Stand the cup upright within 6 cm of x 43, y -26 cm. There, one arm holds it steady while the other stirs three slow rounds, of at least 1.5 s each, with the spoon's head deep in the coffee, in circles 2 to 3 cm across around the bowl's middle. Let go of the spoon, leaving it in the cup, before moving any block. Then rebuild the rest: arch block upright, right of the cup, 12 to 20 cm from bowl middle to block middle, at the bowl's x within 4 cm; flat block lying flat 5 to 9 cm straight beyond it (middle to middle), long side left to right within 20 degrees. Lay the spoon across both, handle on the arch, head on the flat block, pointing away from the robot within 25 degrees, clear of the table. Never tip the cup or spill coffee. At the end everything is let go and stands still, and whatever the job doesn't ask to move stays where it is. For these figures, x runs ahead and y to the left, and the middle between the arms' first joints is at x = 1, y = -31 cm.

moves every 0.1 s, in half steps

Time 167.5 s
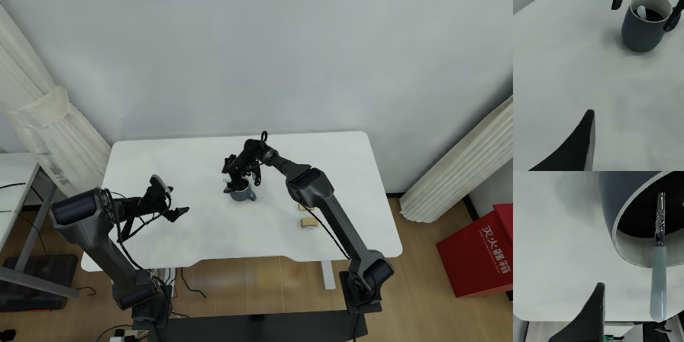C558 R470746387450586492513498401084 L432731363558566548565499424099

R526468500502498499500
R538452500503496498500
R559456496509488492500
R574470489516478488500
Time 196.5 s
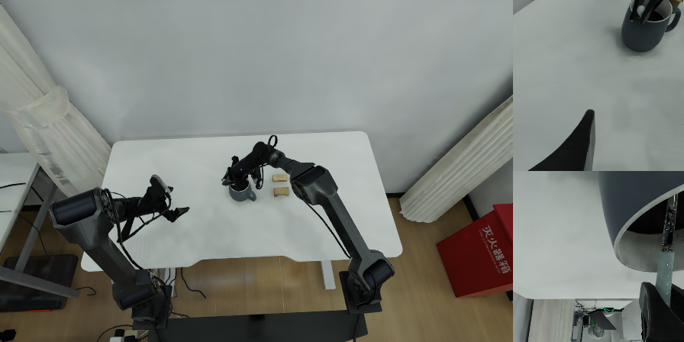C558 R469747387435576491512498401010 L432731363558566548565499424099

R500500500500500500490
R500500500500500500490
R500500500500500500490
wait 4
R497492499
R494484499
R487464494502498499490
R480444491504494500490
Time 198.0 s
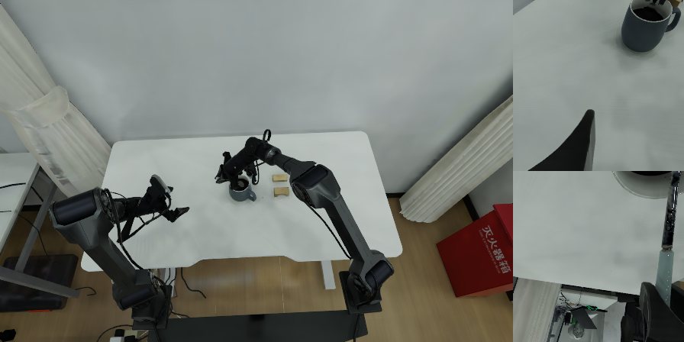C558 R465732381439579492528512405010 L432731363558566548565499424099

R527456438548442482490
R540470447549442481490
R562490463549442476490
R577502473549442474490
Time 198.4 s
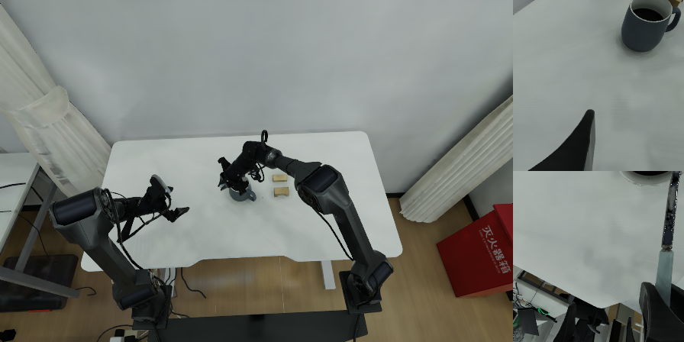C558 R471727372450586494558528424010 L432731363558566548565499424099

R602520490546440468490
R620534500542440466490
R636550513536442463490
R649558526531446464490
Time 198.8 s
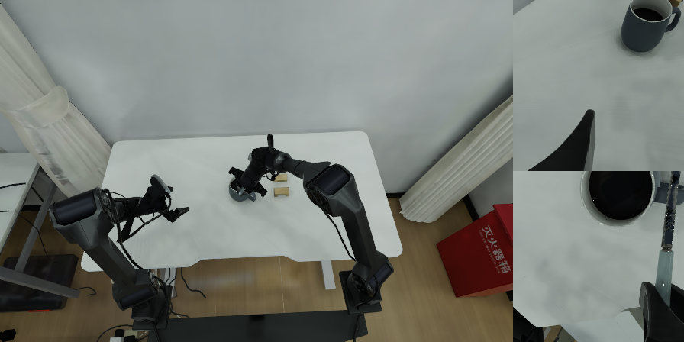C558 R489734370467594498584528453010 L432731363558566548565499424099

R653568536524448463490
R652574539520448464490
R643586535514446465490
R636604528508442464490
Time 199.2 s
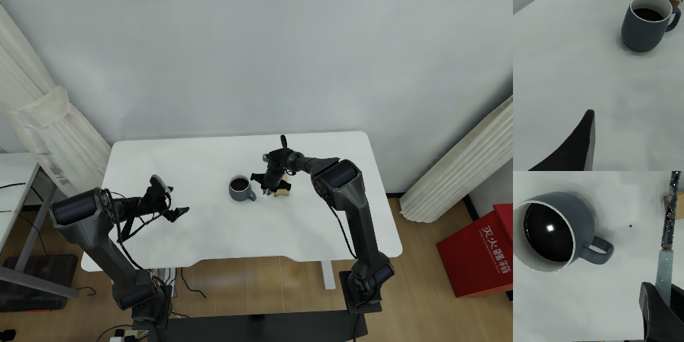C558 R512745375484599501597516481010 L432731363558566548565499424099

R611610518501448468490
R586606509498454475490
R553582505499468484490
R531558504501480490490
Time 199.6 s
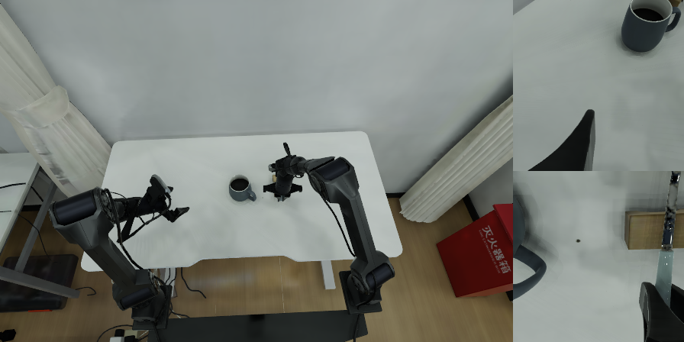C558 R524761376496600497600504502010 L432731363558566548565499424099

R516534507502490496490
R511520507501494497490
R509510506
R509506506
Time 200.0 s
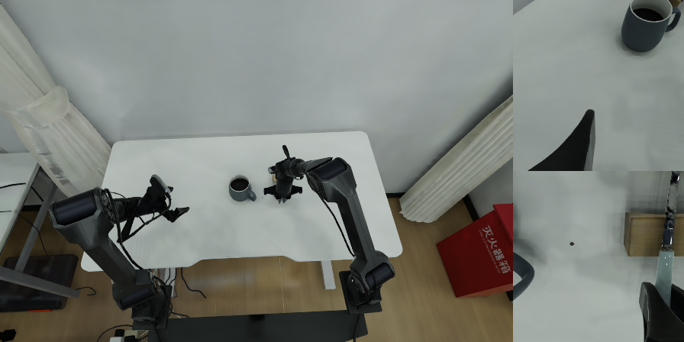C558 R524764376497600497600503504010 L432731363558566548565499424099

R509504506
R510504505
R509504504
R509504504
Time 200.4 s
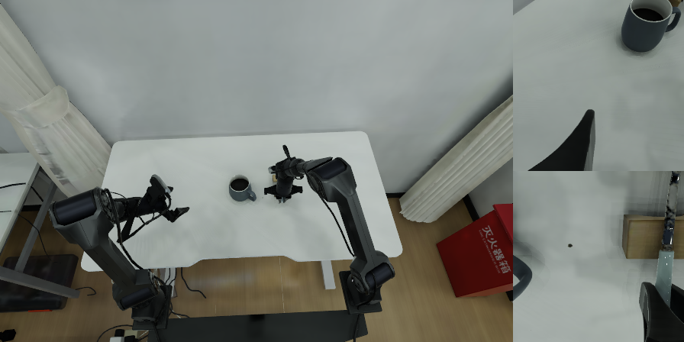C558 R525764377497600497600503505010 L432731363558566548565499424099

R506502501
hold
hold
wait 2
R500500500500500500540
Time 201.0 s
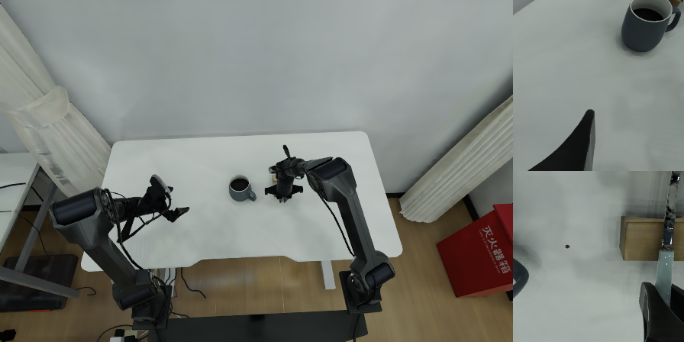C558 R525765377498600498600502506015 L432731363558566548565499424099

R500500500500500500540
R500500500500500500530
R500500500500500500510
hold
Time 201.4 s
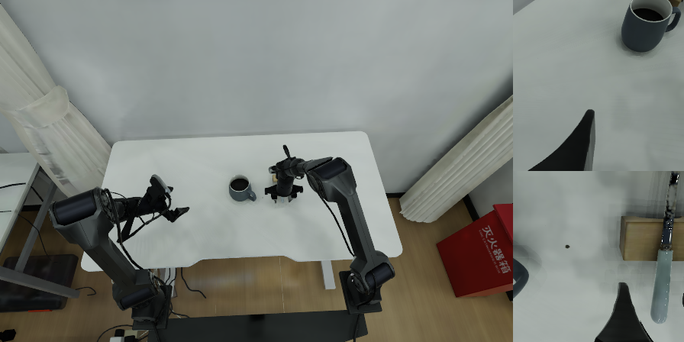C558 R525764377498600498600502506049 L432731363558566548565499424099

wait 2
R500498500
R500494500
R500474500
R501456502
R500424507
R500402512
R501388521
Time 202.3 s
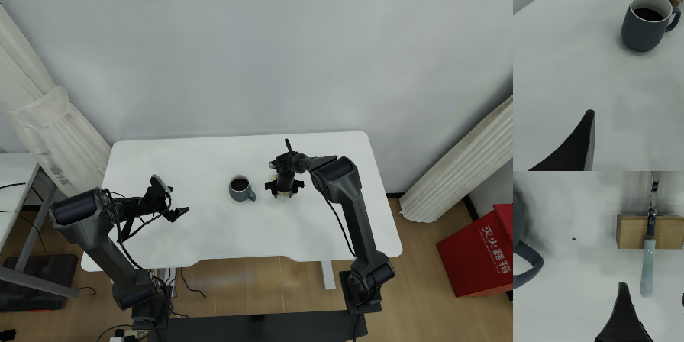C558 R525754378498600497600502506049 L432731363558566548565499424099

R499380529
R501400523
R501420516
R502454506
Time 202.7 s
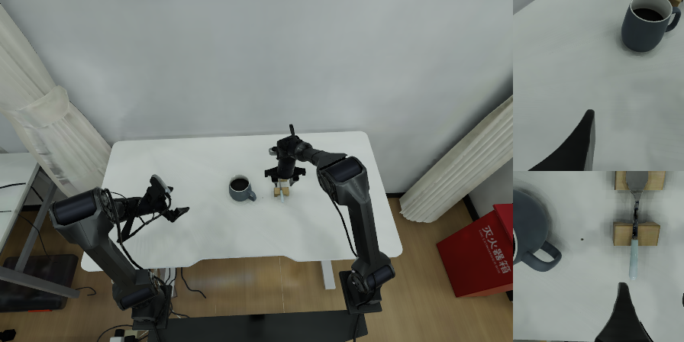C558 R525740382497600498600503506049 L432731363558566548565499424099

R501474502
R500484500
R499486503
R499486503
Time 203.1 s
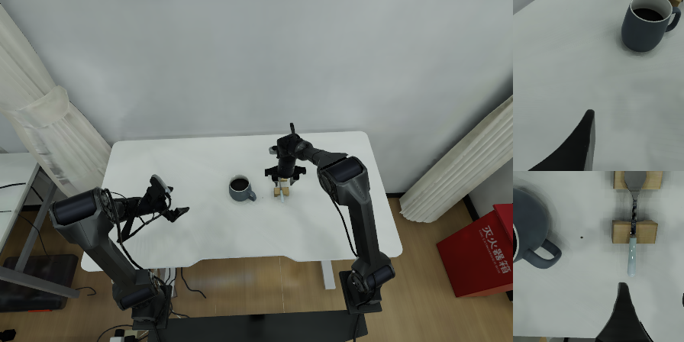C558 R525739382498600497600502506049 L432731363558566548565499424099

R499486503
R499488503
R499492503
R498496501
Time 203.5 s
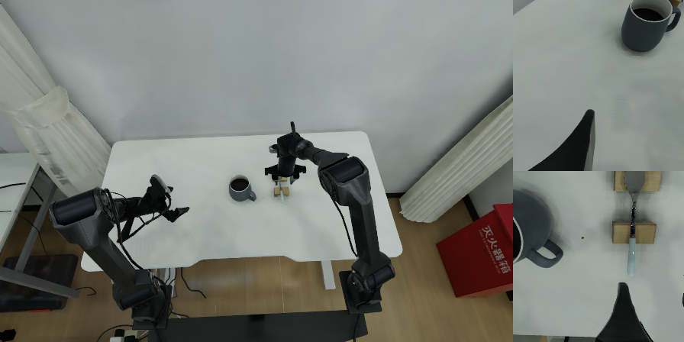C558 R525738383497600498600503506049 L432731363558566548565499424099

hold
hold
hold
hold
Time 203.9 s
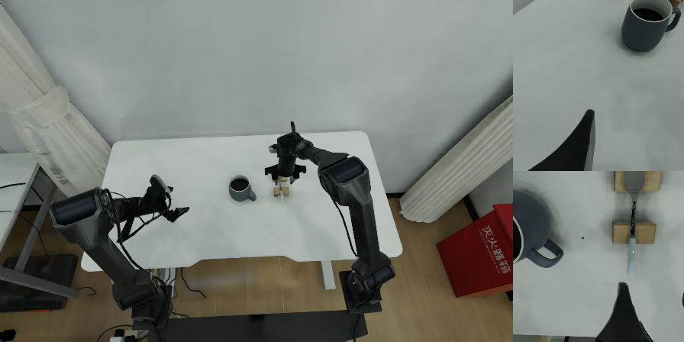C558 R525738383497600498600503506049 L432731363558566548565499424099

hold
hold
hold
hold
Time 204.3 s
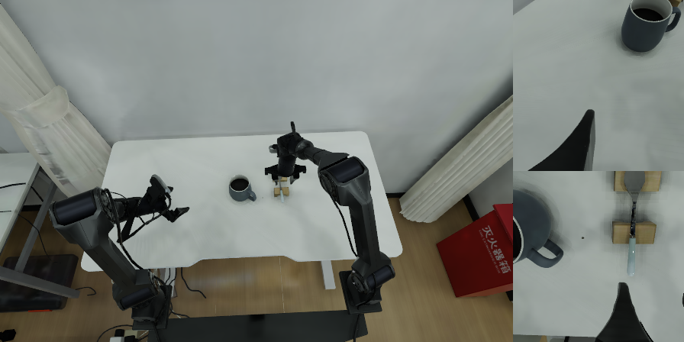C558 R525738383497600498600503506049 L432731363558566548565499424099

hold
hold
hold
hold
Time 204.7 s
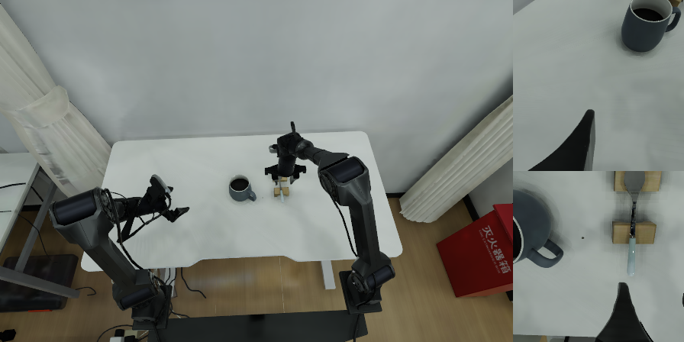C558 R525738383497600498600503506049 L432731363558566548565499424099

done
